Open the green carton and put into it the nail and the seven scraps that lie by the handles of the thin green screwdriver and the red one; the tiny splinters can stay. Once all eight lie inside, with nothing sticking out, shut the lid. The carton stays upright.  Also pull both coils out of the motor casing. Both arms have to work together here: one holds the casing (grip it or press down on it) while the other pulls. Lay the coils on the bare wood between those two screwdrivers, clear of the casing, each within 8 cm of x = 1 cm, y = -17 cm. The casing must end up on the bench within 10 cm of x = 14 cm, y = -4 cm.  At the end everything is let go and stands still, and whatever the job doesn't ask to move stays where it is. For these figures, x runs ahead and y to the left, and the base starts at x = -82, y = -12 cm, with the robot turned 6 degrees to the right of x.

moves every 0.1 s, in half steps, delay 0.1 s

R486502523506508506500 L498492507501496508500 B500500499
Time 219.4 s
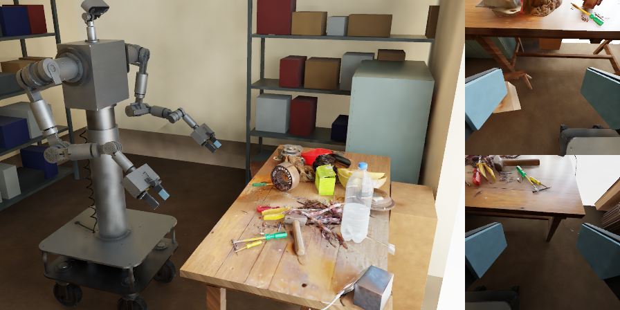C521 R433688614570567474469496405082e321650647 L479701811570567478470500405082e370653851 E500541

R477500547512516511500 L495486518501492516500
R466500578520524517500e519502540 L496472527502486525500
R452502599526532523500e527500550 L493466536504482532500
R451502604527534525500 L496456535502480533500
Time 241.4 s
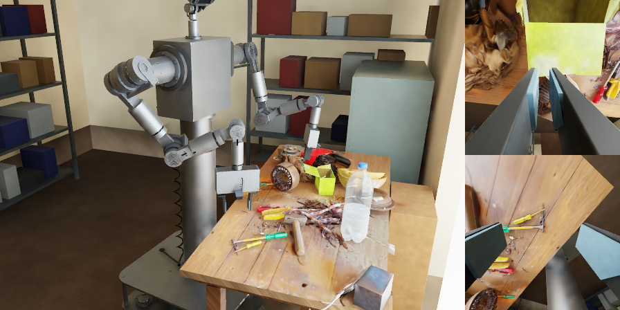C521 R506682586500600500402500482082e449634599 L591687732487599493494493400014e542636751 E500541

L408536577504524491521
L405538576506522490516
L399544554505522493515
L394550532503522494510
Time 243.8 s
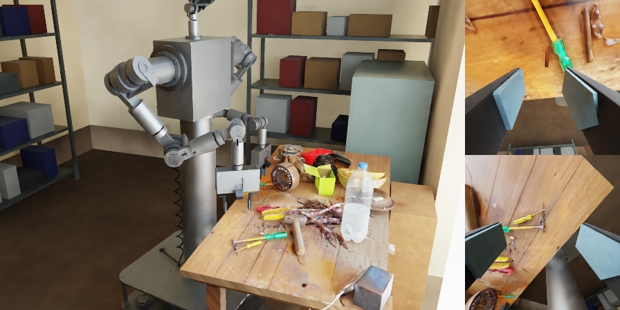C521 R506682586500600500402500482082e449634599 L537716742499600500456500410039e481636769 E500541

L499512498500500500480e511500515
L500518500499502498492e509498520
L503524501
L498524501499502498500
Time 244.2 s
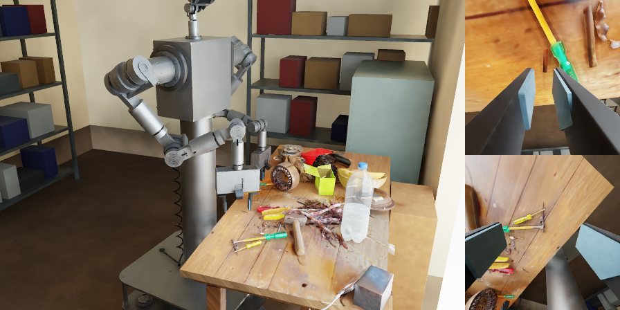C521 R506682586500600500402500482082e449634599 L537719741499600500455499411018e482636771 E500541

L500520500
L498510501
hold
hold
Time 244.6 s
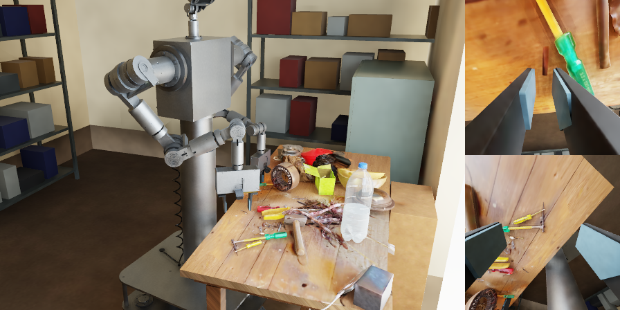C521 R506682586500600500402500482082e449634599 L537723741500600499454499411018e482636771 E500541

hold
L503506501
L504510502
L503508501502502499495
L500506500502502499495
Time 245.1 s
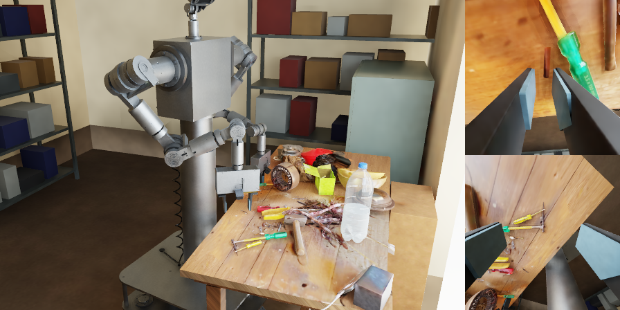C521 R506682586500600500402500482082e449634599 L537724742500600499454500411016e483636771 E500541

L500502500500500500495
L500502500500500500495e507500512
L497500499500500500495e507500512
L498498501500500500495
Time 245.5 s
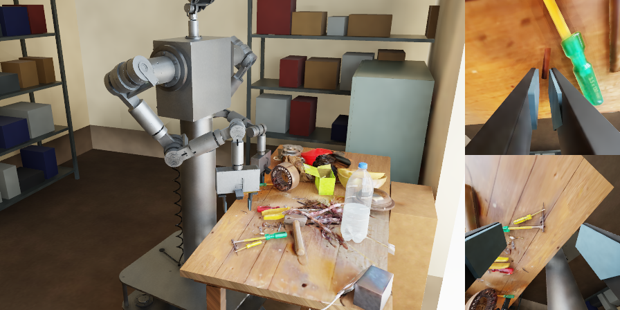C521 R506682586500600500402500482082e449634599 L538725742501600500454501411008e484636772 E500541

L500498500498500501495
hold
hold
hold
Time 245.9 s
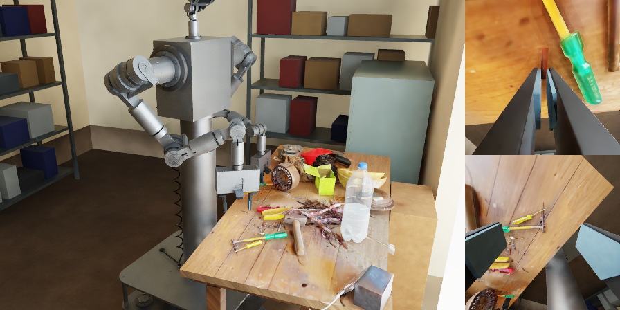C521 R506682586500600500402500482082e449634599 L537724742500600499454500411005e484636772 E500541

L501478502500500500507
L502458503
L531450517
L556446530
L579444540
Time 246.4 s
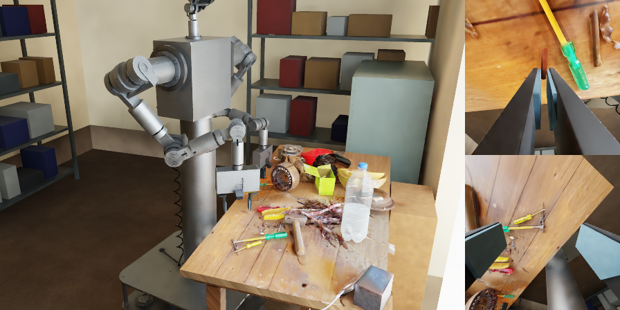C521 R506682586500600500402500482082e449634599 L541716745499600499454499411005e487636775 E500541

L588442548
L595438544
L599438540
L604448512
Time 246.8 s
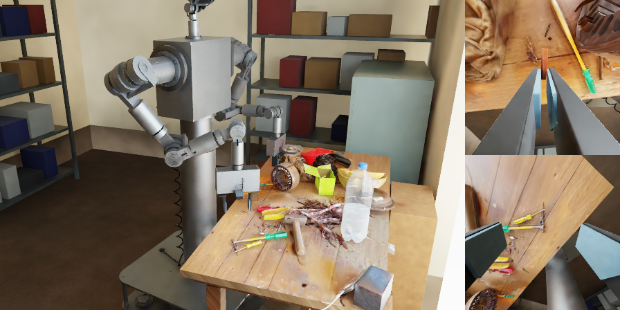C521 R506682586500600500402500482082e449634599 L559703754499600499455499411005e503638780 E500541

L610454487e608510467
L605466458e606508443
L601476435
L597478428
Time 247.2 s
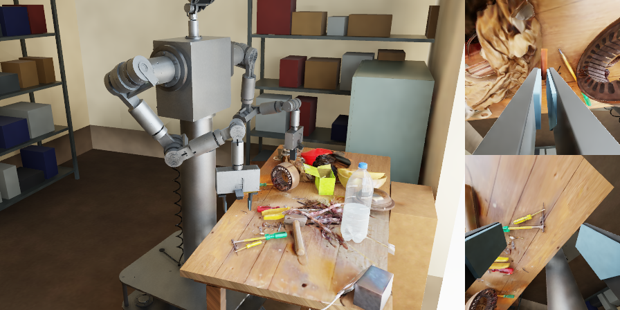C521 R506682586500600500402500482082e449634599 L581695750500600500454500411005e526638774 E500541

L595480429
L597478428499498498500
L595478429
L581500437
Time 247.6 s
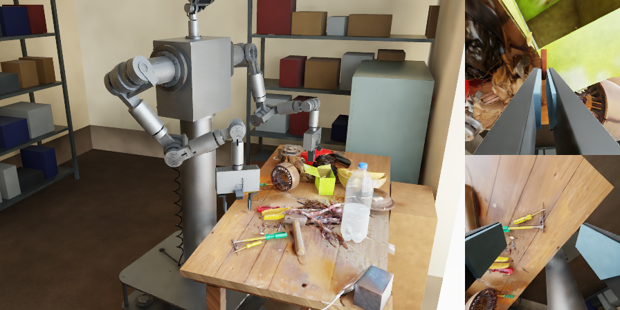C521 R506682586500600500402500482082e449634599 L602691735500600500455500411005e546634762 E500541

L568518447
L537544472
L513566490
L500574500
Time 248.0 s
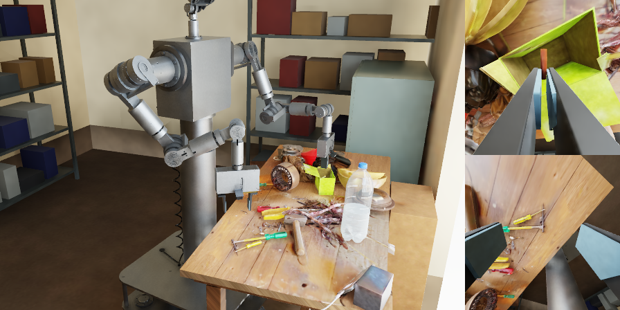C521 R506682586500600500402500482082e449634599 L614698725501600499455500411005e557629753 E500541

L498574501
L498562501
L498548501
L497524502
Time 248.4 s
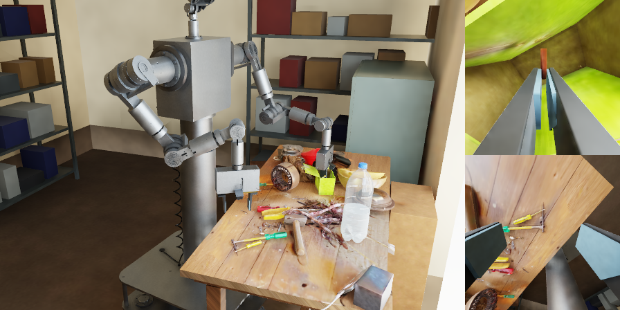C521 R506682586500600500402500482082e449634599 L614713725500600499455500411005e556630751 E500541

hold
hold
hold
hold
L500498500500500500514
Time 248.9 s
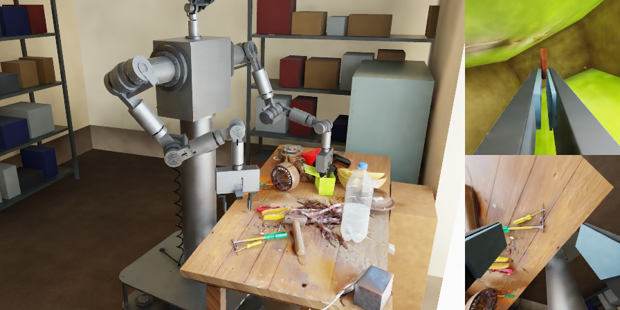C521 R506682586500600500402500482082e449634599 L613715725500600499455500411005e557629751 E500541

L500498500500500500509
L500478500
L502454499
L502426499
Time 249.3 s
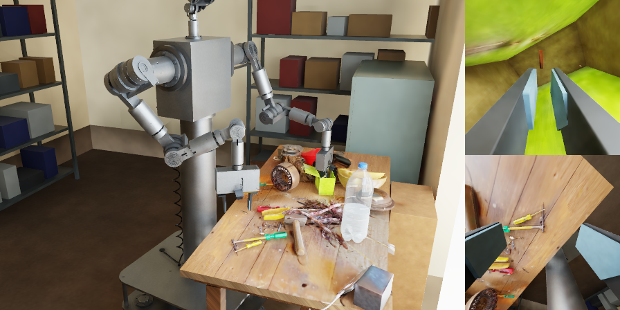C521 R506682586500600500402500482082e449634599 L613711724500600499455499411014e556630751 E500541

L500404500
L483408510500502500507
L464418521499504498507
L433454539499508498521
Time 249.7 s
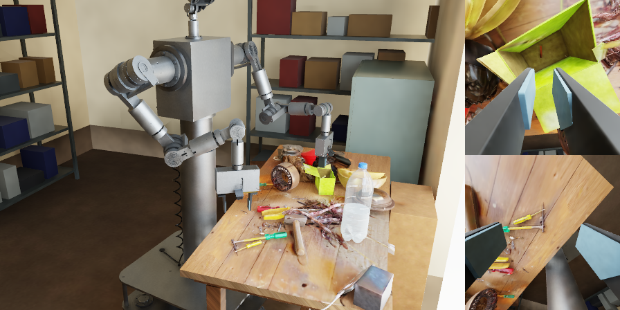C521 R506682586500600500402500482082e449634599 L610692726500600499454499411019e554631755 E500541

L406486553500512500519
L399512557501512502519
L405526555500512500513
L413542553501512502500
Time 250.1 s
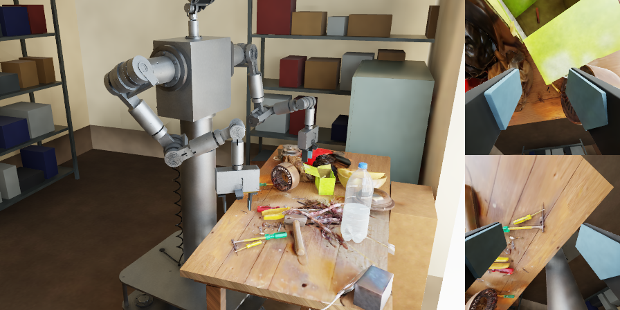C521 R506682586500600500402500482082e449634599 L591690736500600499446499416051e539637765 E500541

L421556551501512502500
L423564551501510502500
L427566549503510501500
L429566548503510501500
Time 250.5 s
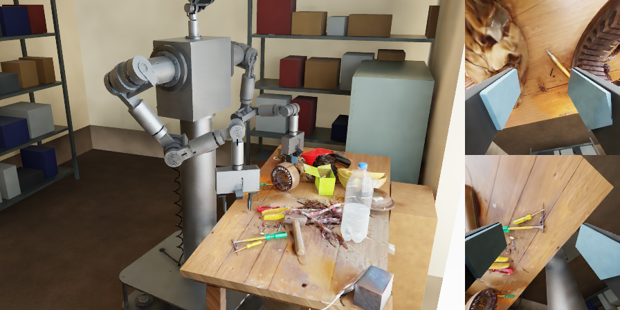C521 R506682586500600500402500482082e449634599 L575702747501600499439500420053e520639777 E500541

L428564547501510502500
L445548537501508502500e440492516
L461532525e459494505
L481516511
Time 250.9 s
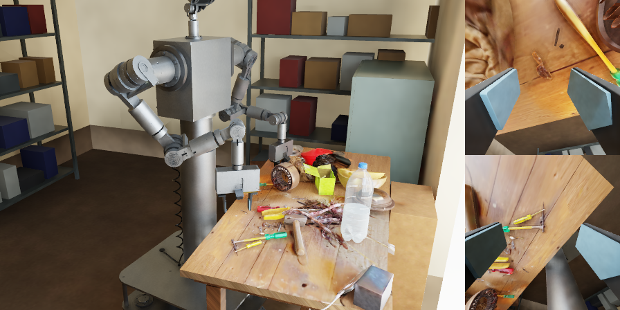C521 R506682586500600500402500482082e449634599 L563714755501600500434500425053e507637783 E500541

L493502504
hold
hold
L504518500500504500495
L506536499500508500495
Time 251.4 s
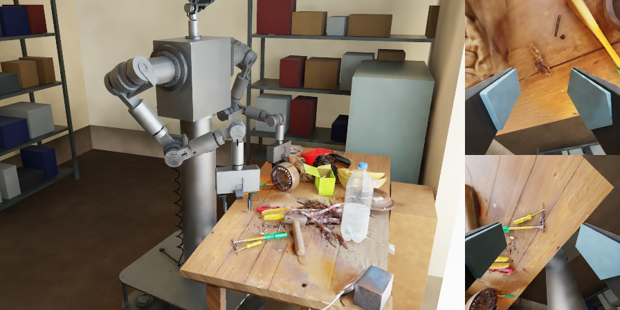C521 R506682586500600500402500482082e449634599 L561716756500600500434500425051e505637784 E500541

L503532498500506500494
L502524499500504500500
L502518499
L500516500
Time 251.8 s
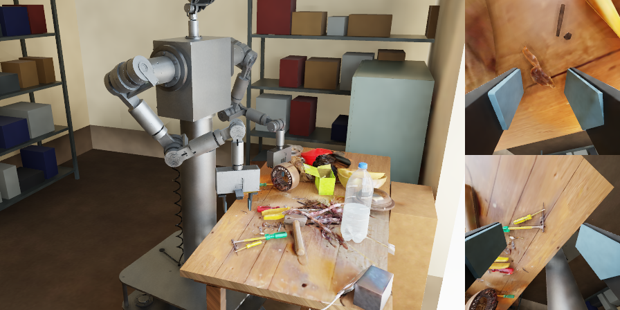C521 R506682586500600500402500482082e449634599 L562722756500600500431500428045e506637783 E500541

L500510500500500500495
L500504500500500500495
L500500500500500500494
L500500500500500500494
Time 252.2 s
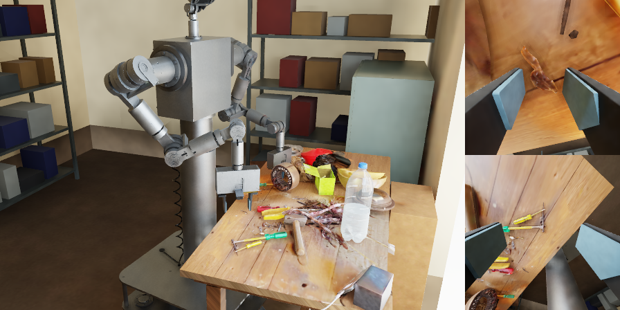C521 R506682586500600500402500482082e449634599 L562724756500600500431500428040e506637783 E500541

L500500500500500500494
L500500500500500500494
L500500500500500500494
L500500500500500500494
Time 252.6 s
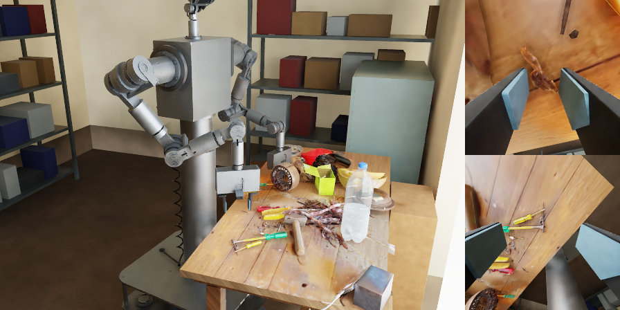C521 R506682586500600500402500482082e449634599 L562724756500600500431500428032e506637783 E500541

L500500500500500500494
L500500500500500500494
L500500500500500500494
L498500501500500500494
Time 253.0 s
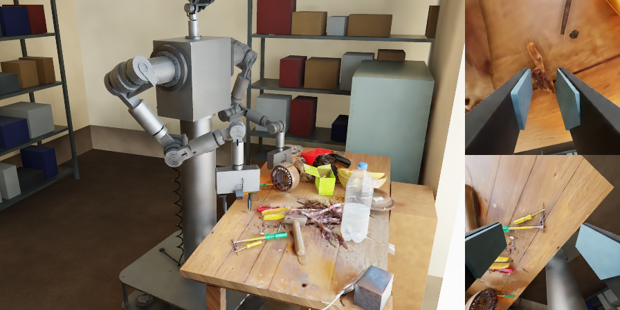C521 R506682586500600500402500482082e449634599 L562724756500600500431500428025e506637783 E500541

L500500500500500500494
L500500500500500500494
L500500500500500500494
L500500500500500500494
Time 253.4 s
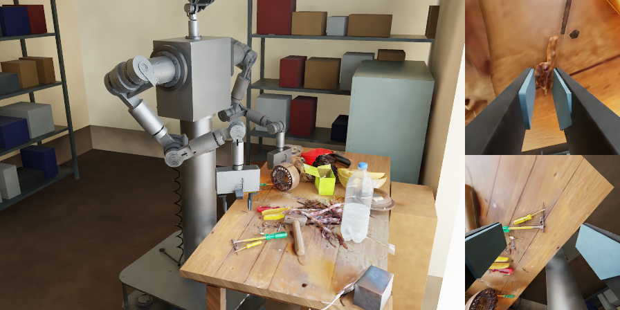C521 R506682586500600500402500482082e449634599 L562724756500600500431500428018e506637783 E500541

L500500500500500500495
L502478499500500500495
L504456500500500500507
L533444497
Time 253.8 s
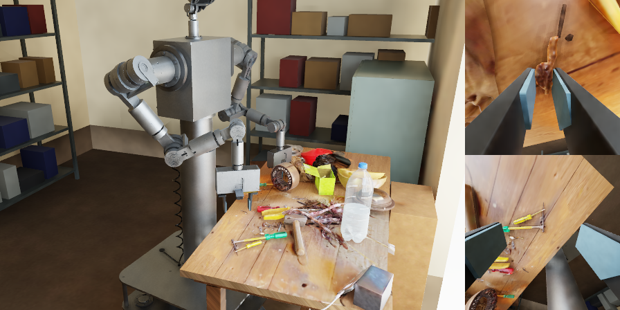C521 R506682586500600500402500482082e449634599 L562721756500600500431500428017e508637783 E500541

L561438494500502500500
L585432488499504498500
L596428486499504498500
L598430473499504498500
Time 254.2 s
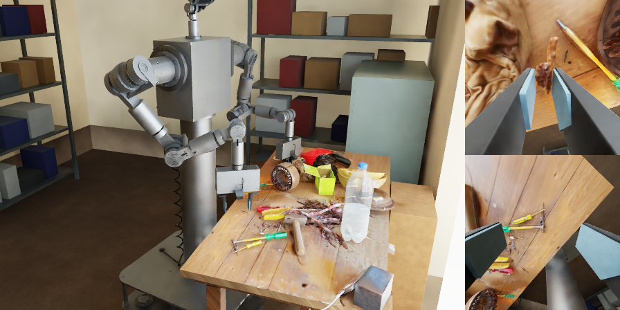C521 R506682586500600500402500482082e449634599 L575708754499600500430499429017e520636782 E500541

L598434462501504497500
L593448441499504498500
L588460424499504498500
L580466414500504500500
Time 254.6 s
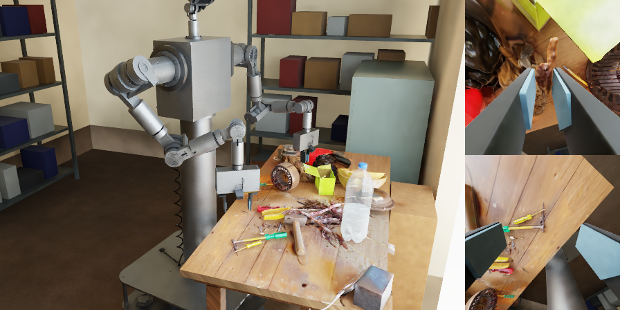C521 R506682586500600500402500482082e449634599 L596695745500600500427500431017e541634775 E500541

L576470408500504500500
L569490416499504498500
L561508425
L533540458
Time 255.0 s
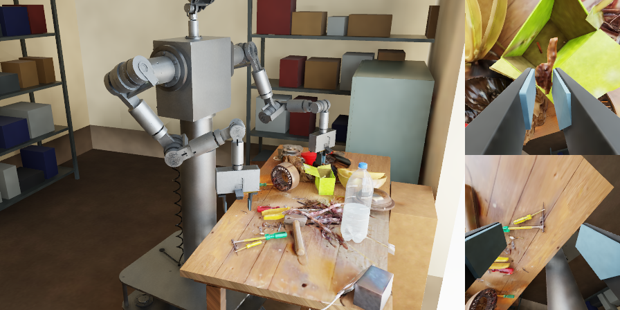C521 R506682586500600500402500482082e449634599 L611692726500600500426500433017e557629760 E500541

L513564486
L499574498
L497576499
L498562501
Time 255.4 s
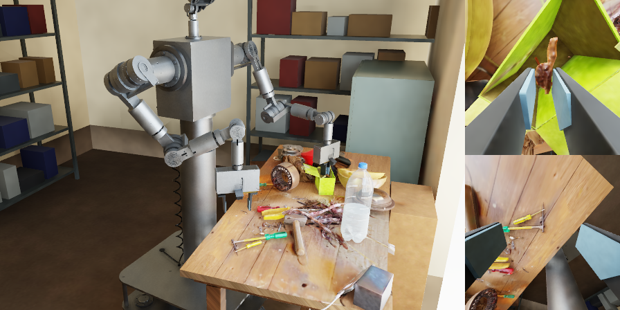C521 R506682586500600500402500482082e449634599 L614706722501600499425500433017e560627754 E500541

L498548501
L500526500
L498504501
hold
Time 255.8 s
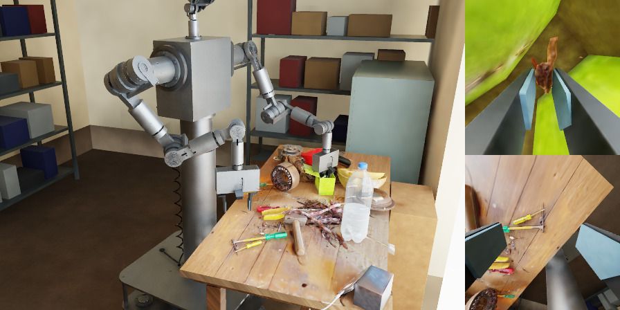C521 R506682586500600500402500482082e449634599 L614715723500600500425500433017e560627752 E500541

hold
hold
hold
L500500500500502500514
L500500500500502500509
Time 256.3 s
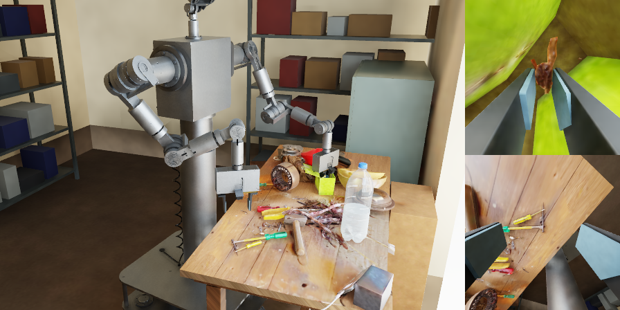C521 R506682586500600500402500482082e449634599 L614715722500600500425500434021e560627752 E500541

L500474500
L500448500
L502418499
L502394499
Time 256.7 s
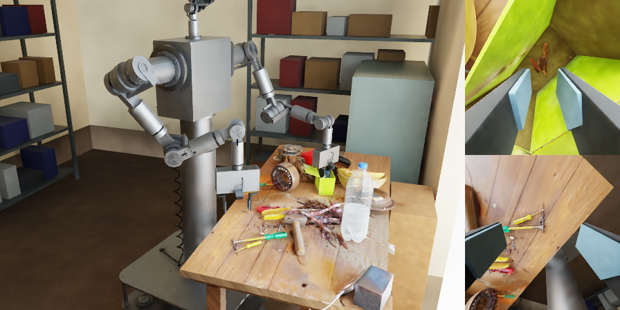C521 R506682586500600500402500482082e449634599 L613706722500600500425500434027e559628753 E500541

L469412483499480498500
L433436468500460500500
L404472454498448501507
L393500447499438498507
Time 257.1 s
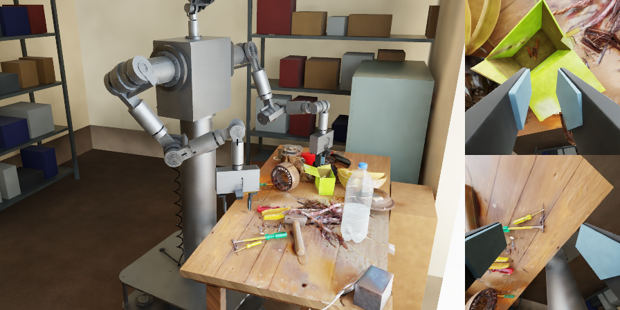C521 R506682586500600500402500482082e449634599 L604689718501600500441501419029e553632751 E500541

L382510444499436503500
L381508442498438504500
L380512445498438501500
L379514450498434501500
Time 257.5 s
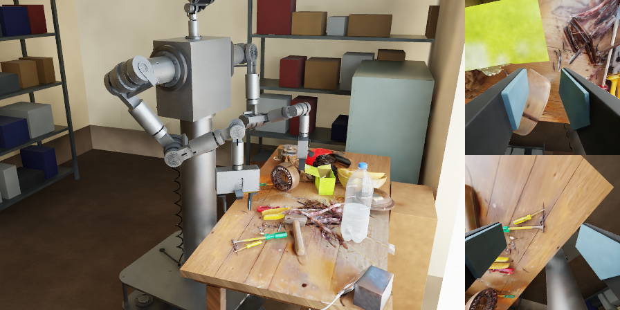C521 R506682586500600500402500482082e449634599 L580691707501600500489501401033e530640740 E500541

L382530476498432501500e386510490
L388544498499432503500e389506520
L400556528501436502500
L410564543499440503500
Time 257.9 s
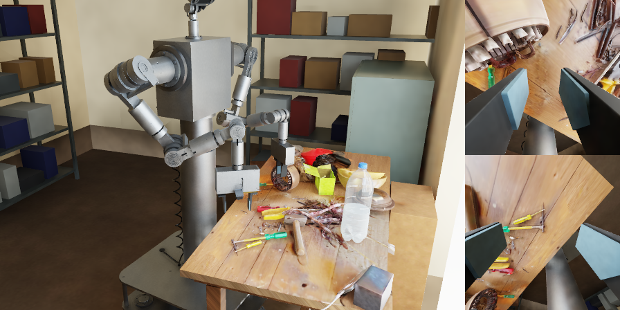C521 R506682586500600500402500482082e449634599 L557698703501600500541500409033e505642737 E500541

L415566552499442503500e408488553
L420564553501444502500e421486562
L437550543501458502500
L454536532501470502500
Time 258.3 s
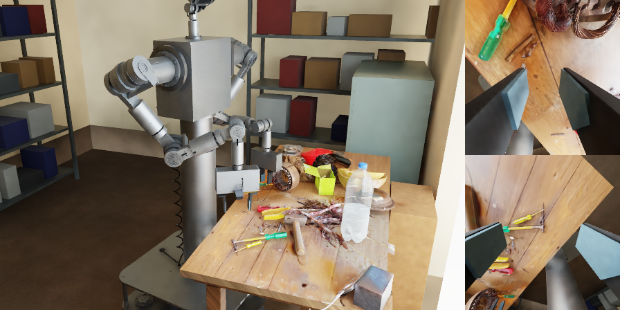C521 R506682586500600500402500482082e449634599 L540711714501600499576499435033e486639746 E500541

L477518516501486502500e487496526
L493504504e506504522
hold
hold
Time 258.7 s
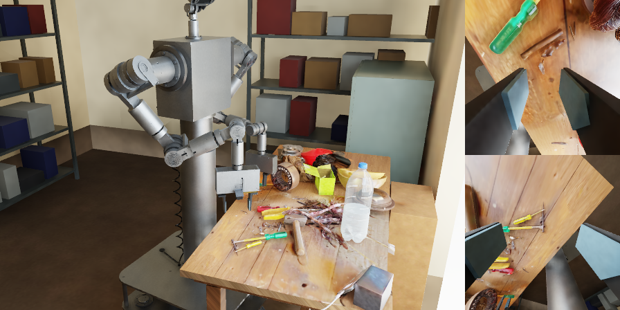C521 R506682586500600500402500482082e449634599 L536715717500600500583500444033e482638749 E500541

hold
hold
hold
L500518500500490500495
L499536503500480500495
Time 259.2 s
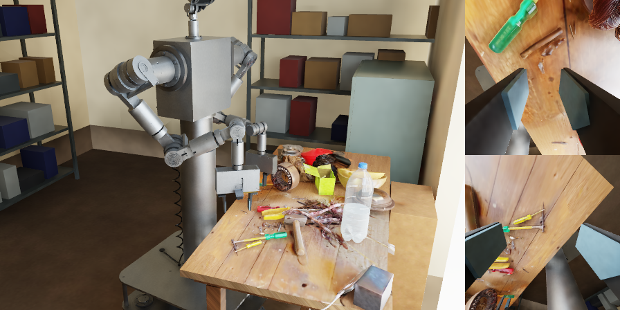C521 R506682586500600500402500482082e449634599 L536716717500600500583500445032e482638750 E500541

L498534504500484500495e517506525
L499528503500488500500e526510536
L503522505
L499516503
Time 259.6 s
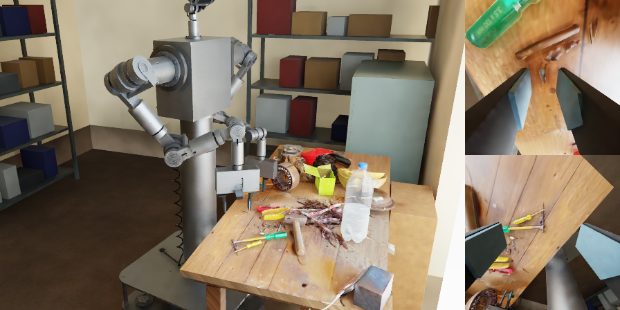C521 R506682586500600500402500482082e449634599 L536722717500600500589500454027e485639754 E500541

L498510501500500500495e524508530
L500504500500500500495e531508537
L502502503502502499494
L501500502500500500494
